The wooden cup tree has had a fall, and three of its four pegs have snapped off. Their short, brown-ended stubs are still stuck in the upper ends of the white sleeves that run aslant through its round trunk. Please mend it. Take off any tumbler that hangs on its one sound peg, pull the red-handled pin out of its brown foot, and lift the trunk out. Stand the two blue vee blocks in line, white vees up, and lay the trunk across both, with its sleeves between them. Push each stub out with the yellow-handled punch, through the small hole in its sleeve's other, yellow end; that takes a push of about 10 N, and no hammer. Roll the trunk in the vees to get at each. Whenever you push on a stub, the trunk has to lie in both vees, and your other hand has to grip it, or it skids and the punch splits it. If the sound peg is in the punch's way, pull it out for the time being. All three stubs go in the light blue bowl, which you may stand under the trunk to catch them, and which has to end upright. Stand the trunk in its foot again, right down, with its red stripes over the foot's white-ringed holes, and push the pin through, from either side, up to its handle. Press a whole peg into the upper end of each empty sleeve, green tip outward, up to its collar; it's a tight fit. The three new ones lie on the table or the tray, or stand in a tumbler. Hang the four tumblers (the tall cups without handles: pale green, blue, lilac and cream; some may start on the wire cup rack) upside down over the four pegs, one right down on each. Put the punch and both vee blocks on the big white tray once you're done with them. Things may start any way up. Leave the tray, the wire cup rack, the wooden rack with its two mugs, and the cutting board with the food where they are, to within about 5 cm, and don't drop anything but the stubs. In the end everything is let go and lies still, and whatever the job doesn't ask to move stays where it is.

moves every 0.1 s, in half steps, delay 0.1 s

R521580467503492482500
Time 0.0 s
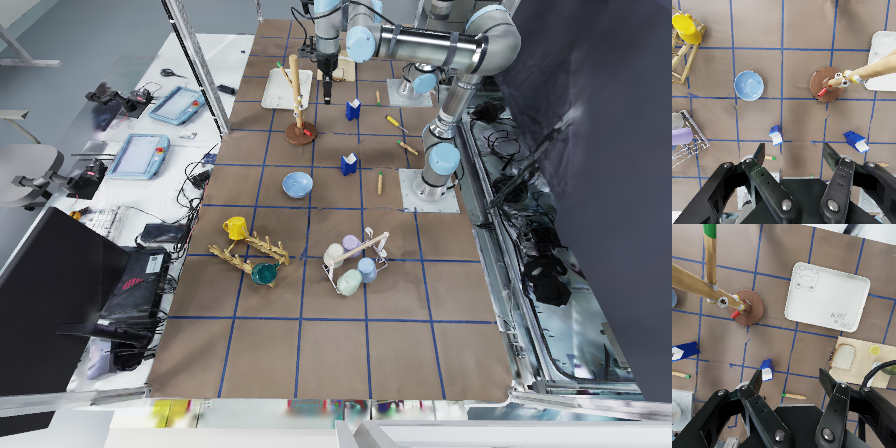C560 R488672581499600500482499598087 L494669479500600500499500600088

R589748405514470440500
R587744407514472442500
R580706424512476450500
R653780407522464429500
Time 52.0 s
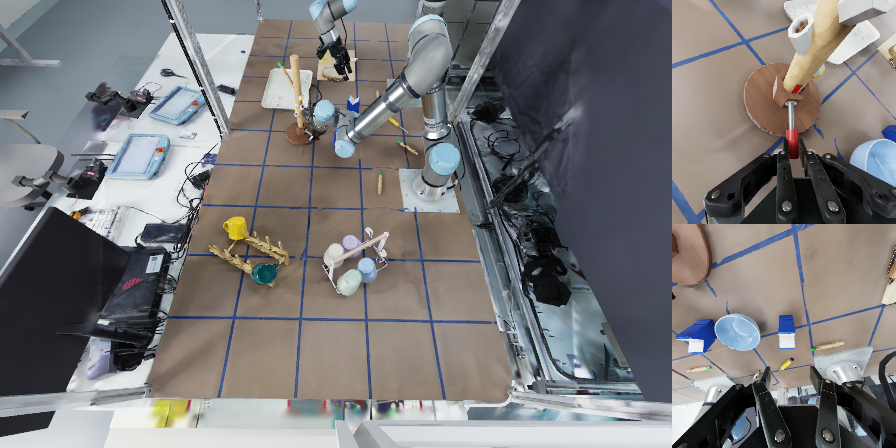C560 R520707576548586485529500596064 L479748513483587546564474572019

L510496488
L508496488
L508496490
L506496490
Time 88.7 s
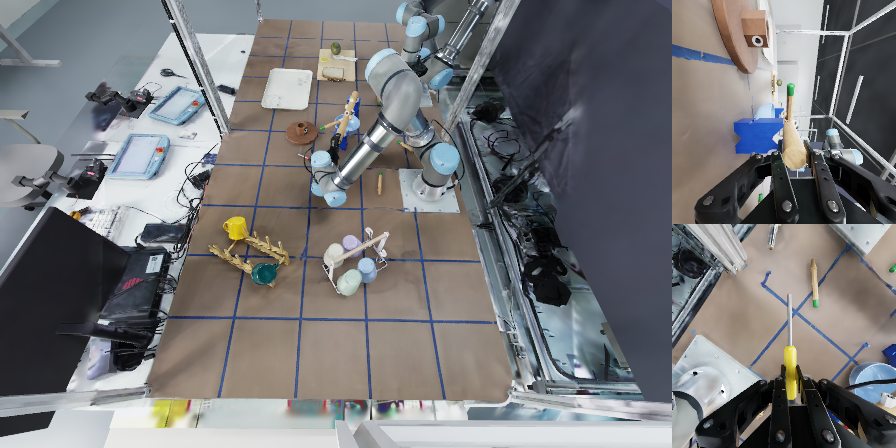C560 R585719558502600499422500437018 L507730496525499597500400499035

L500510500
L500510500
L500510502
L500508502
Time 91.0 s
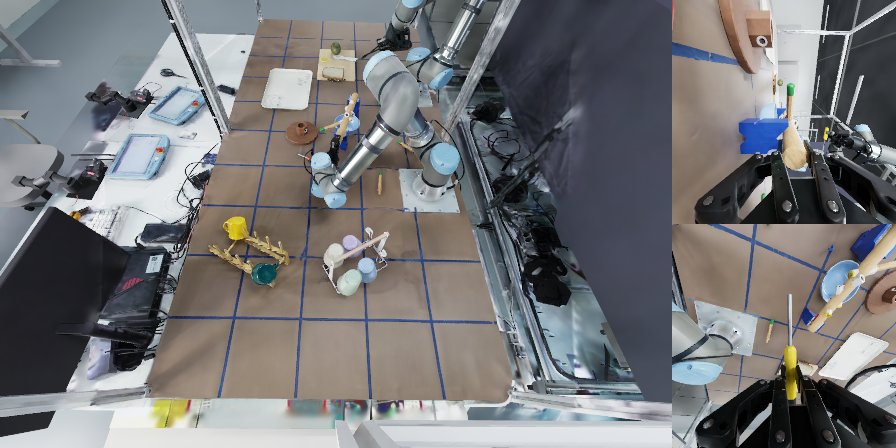C560 R558678576485590541405498470018 L507732496525499597500400499035

R498496502
hold
hold
hold
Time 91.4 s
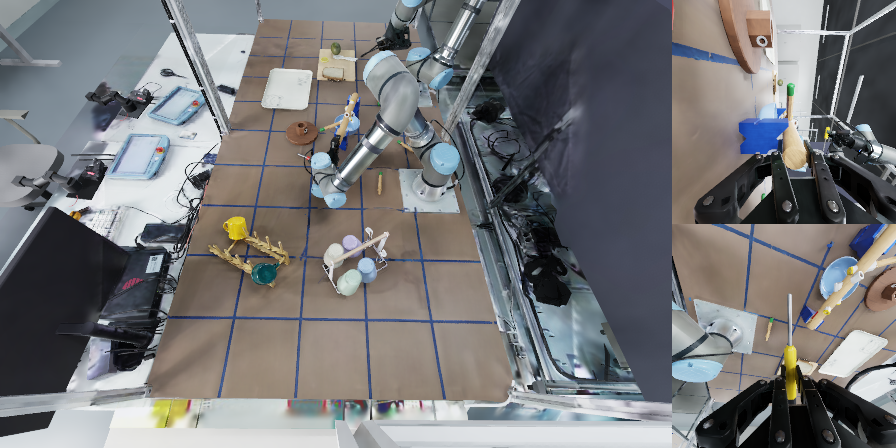C560 R558677576485590542405498470018 L507732496525499597500400499035

hold
R484514502504504504490
R442548512516514516490
R391590527531524533490
R349630545546534551490
R334650557554538564490
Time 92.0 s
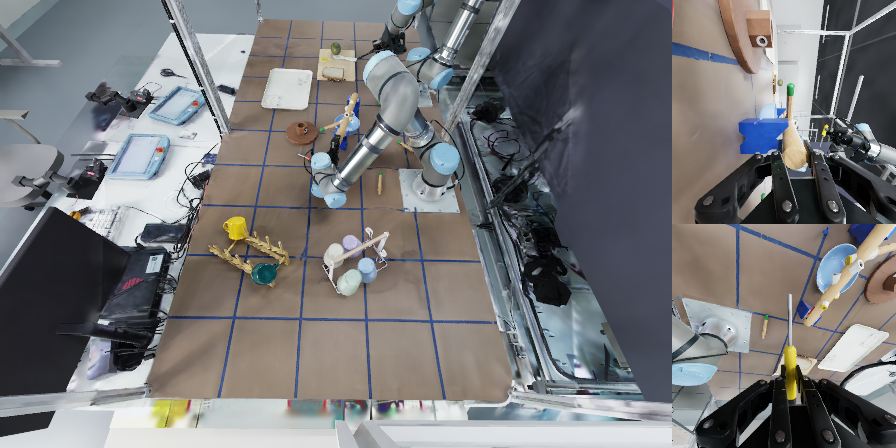C560 R552682578482586548403494475018 L507732496525499597500400499035

R344648563554534568490
R380620556544526559490
R423582540531516541490
R457548525519510525490
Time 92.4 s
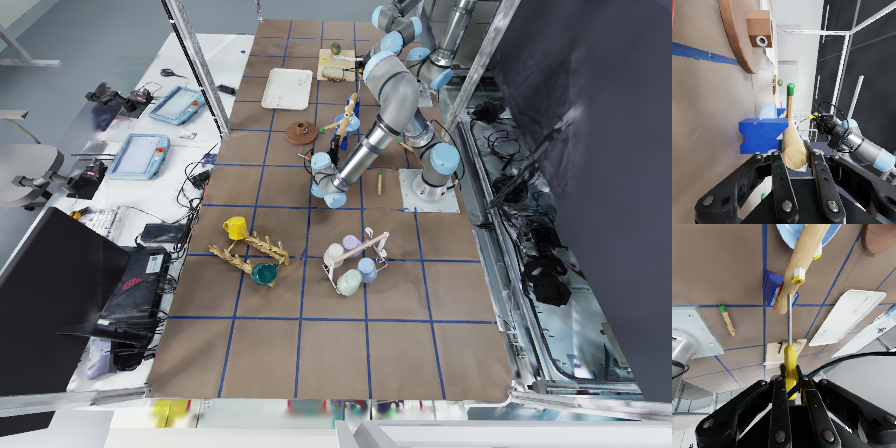C560 R533699584470567568405473485018 L507732496525499597500400499035

R478524515510504514490
R490512506504502508490
R496506504
R498504502
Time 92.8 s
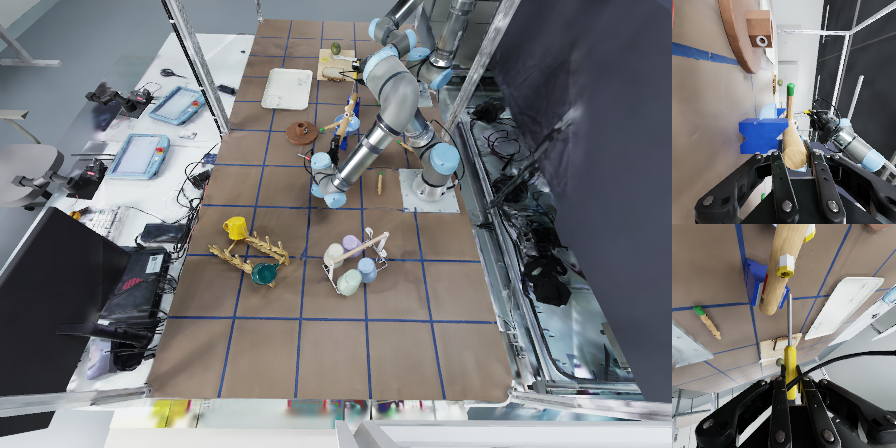C560 R529703587467560573407466486018 L507732496525499597500400499035

hold
hold
hold
hold
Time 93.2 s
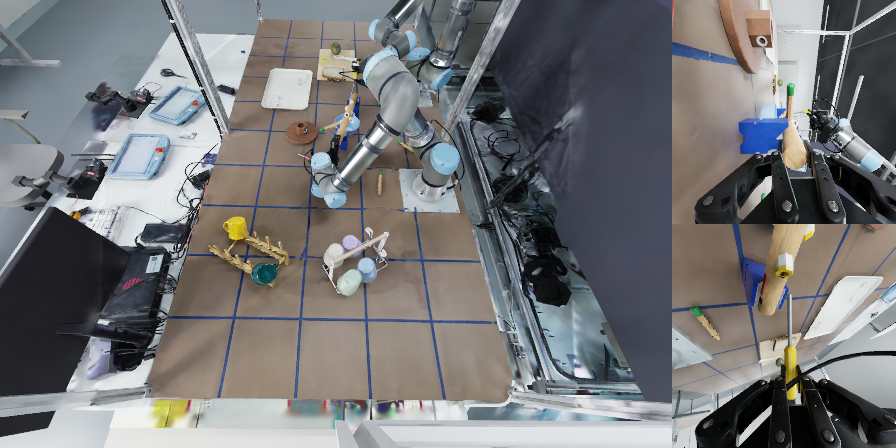C560 R529704587467560573407465486018 L507732496525499597500400499035

hold
R502500498 L500500502500500502490
R504502496 L500502502
R506504496
R506504494498500500490 L500502502500500504490
R506504494 L502502502
R506506494 L502504502
